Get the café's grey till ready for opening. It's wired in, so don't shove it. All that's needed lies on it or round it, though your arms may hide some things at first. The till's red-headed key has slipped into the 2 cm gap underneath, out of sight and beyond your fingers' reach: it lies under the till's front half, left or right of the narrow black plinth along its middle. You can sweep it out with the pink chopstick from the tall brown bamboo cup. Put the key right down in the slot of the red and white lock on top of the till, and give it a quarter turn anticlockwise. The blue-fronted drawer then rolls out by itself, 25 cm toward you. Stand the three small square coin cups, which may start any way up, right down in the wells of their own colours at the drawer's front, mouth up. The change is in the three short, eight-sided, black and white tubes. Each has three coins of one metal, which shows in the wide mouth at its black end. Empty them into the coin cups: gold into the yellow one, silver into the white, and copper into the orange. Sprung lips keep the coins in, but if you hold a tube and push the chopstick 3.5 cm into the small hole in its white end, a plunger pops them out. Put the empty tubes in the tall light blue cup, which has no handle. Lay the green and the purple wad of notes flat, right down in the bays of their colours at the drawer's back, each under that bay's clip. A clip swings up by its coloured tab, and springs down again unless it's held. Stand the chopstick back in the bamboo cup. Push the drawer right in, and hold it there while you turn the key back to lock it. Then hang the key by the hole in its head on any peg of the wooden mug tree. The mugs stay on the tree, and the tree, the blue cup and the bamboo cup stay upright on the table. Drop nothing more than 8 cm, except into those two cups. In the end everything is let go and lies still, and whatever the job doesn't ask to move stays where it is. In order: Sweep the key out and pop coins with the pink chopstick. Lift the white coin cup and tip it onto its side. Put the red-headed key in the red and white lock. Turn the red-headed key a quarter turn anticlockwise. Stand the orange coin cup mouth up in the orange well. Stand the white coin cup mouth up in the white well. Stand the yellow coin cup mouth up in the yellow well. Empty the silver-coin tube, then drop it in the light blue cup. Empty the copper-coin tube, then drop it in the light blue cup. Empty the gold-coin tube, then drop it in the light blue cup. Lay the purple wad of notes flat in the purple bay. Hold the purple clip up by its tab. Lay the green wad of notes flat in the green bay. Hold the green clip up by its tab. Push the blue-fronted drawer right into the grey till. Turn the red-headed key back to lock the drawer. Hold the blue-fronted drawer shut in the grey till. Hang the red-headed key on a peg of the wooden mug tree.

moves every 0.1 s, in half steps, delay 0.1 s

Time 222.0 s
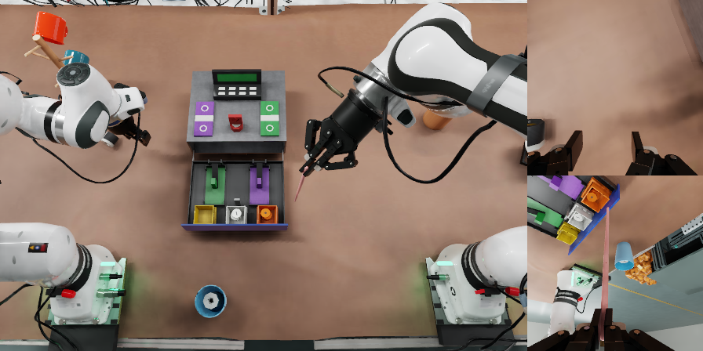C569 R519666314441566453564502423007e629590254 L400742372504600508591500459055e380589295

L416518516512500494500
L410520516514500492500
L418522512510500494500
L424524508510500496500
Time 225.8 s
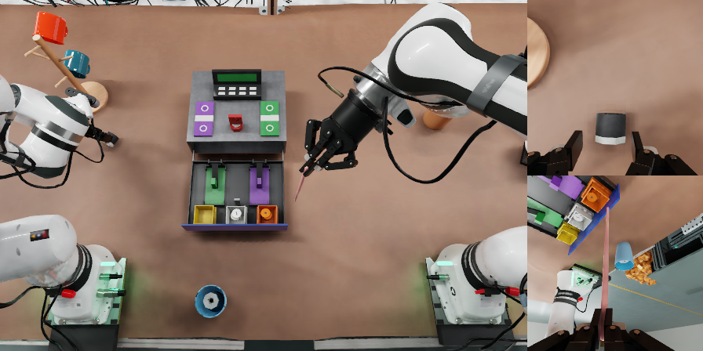C569 R519666314441566453564502423007e629590254 L370747378511596525591501459055e375591303

L504500498
L504500500
L504500500
L506516504
L506530506500502500500
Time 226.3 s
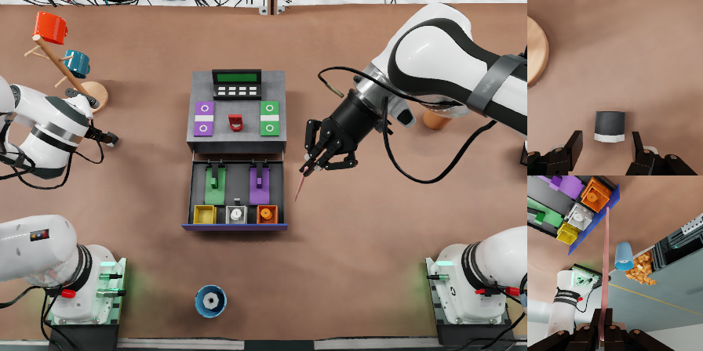C569 R519666314441566453564502423007e629590254 L370747378511596525591500459055e375591303

L504530506
L502540514
L496548518
L492552520
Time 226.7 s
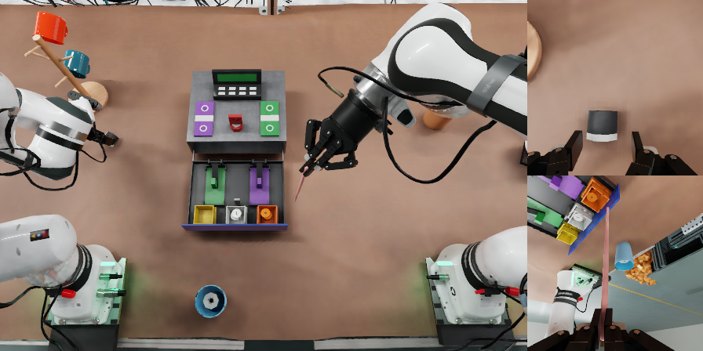C569 R519666314441566453564502423007e629590254 L373748377512596526591500458055e375592304

L492554520
L492552520
L492550518
L492548516
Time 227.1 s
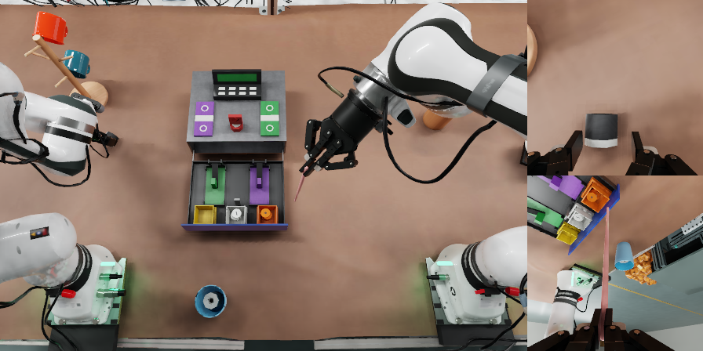C569 R519666314441566453564502423007e629590254 L373751378512596526591500457055e373594309

L492548514
L492542514
L492538512
L492532510
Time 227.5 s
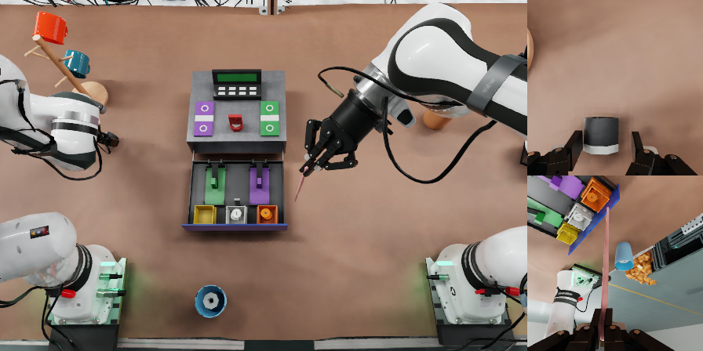C569 R519666314441566453564502423007e629590254 L373754379513596527590500457055e372596313

L490530506
L490528504
L490526504
L494526504
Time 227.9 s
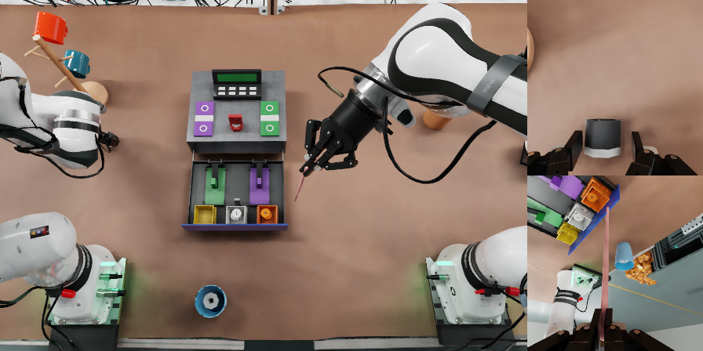C569 R519666314441566453564502423007e629590254 L372754379512596527591501458055e371597315

L496524500
L500520496
L500512496
hold
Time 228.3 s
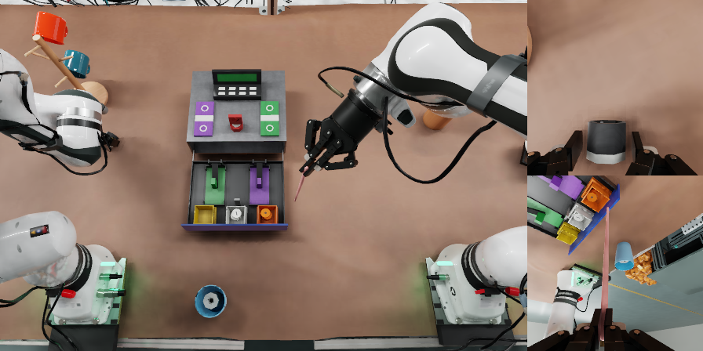C569 R519666314441566453564502423007e629590254 L372758380511596525591500458055e369599318

L502496498
L500492498
L500492498
L500492498
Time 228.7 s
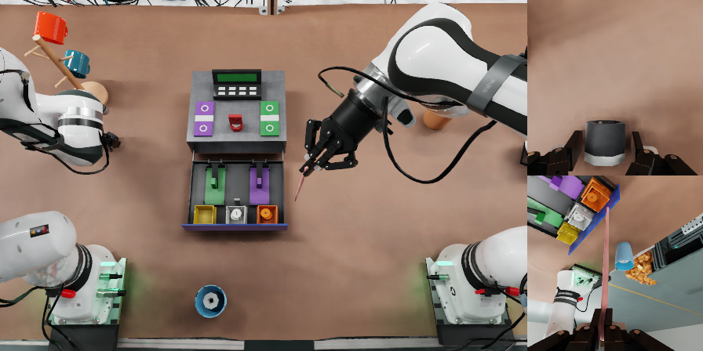C569 R519666314441566453564502423007e629590254 L372758380511596525591500458055e369599319

L500492498
L500492498
L500492498
L500492498
L500492498
L500492498
L500494496
L502498494
L502500494
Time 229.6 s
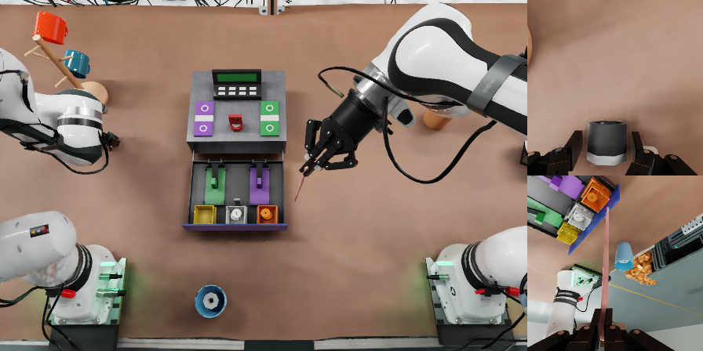C569 R519666314441566453564502423007e629590254 L371757380511596525591501458055e369599319

L504502498
L504502500
L504500502
L504500502500500498460
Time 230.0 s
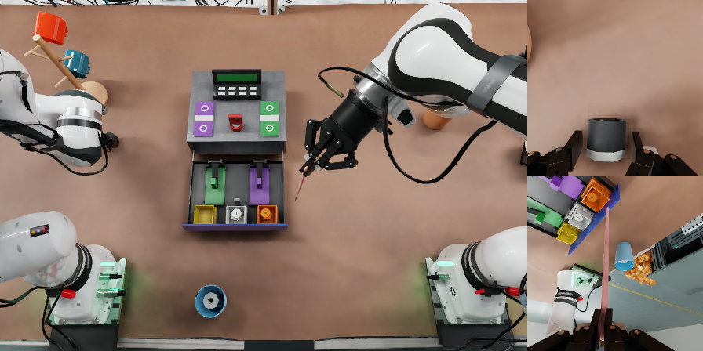C569 R519666314441566453564502423007e629590254 L371757379511596525591501458055e369599318

L504500502500500498460
L502500502500502498460
L502500502500502498461
L500500500500502500461
